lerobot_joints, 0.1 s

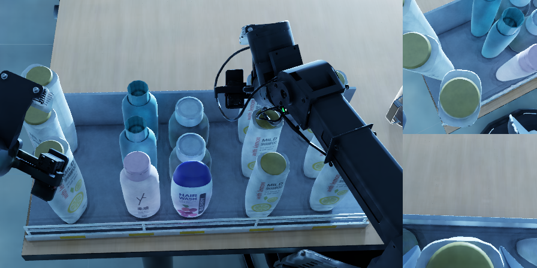R joints 20 120 114 -45 11 13, 529 -136 170, 61 3 -79, 6 -100 1, 61. L joints -14 83 90 -61 7 12, 348 201 260, 52 -26 -81, -45 -89 0, 84. Camera 5 1 872, 52 -4 -85, -1 -100 4
{"right_j1.pos": 20.2, "right_j2.pos": 120.4, "right_j3.pos": 114.3, "right_j4.pos": -45.2, "right_j5.pos": 11.0, "right_j6.pos": 13.2, "right_grip.pos": 72, "left_j1.pos": -13.6, "left_j2.pos": 83.0, "left_j3.pos": 89.6, "left_j4.pos": -60.6, "left_j5.pos": 6.9, "left_j6.pos": 12.3, "left_grip.pos": 99}

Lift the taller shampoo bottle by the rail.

{"right_j1.pos": 20.2, "right_j2.pos": 120.4, "right_j3.pos": 115.3, "right_j4.pos": -46.1, "right_j5.pos": 11.0, "right_j6.pos": 13.5, "right_grip.pos": 73, "left_j1.pos": -13.8, "left_j2.pos": 83.5, "left_j3.pos": 89.6, "left_j4.pos": -60.0, "left_j5.pos": 6.7, "left_j6.pos": 12.0, "left_grip.pos": 78}
